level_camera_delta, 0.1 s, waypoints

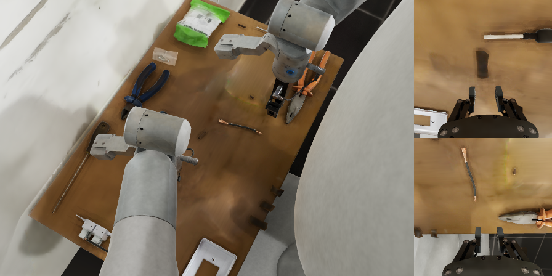R 144 760 417, 0 100 0, 48 0 88, 23. L -70 811 263, 1 100 0, 27 0 96, 30. Camera 862, 0 91 41, 100 0 0

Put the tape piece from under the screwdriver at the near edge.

R500500500500500500499 L472507505501496501501
